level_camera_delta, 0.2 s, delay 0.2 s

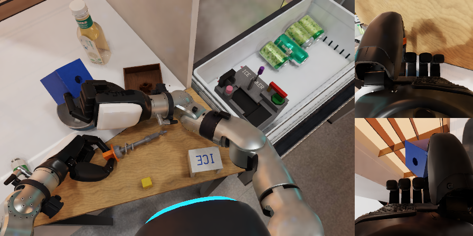R -214 474 277, -88 35 33, -46 -42 -78, 53, tips -66 65 189, -70 136 195, -56 85 122, -74 95 117, -93 101 109. L -166 591 160, 78 58 25, 38 -13 -91, 12, tips -24 -81 192, -25 -114 197, -29 -83 134, -49 -88 131, -70 -93 128. Camera 630, 0 91 41, 100 0 0

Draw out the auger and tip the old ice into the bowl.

R496496502439518497485t500500500i500500500m500500500 L500500500500500500488t500500500i500500500
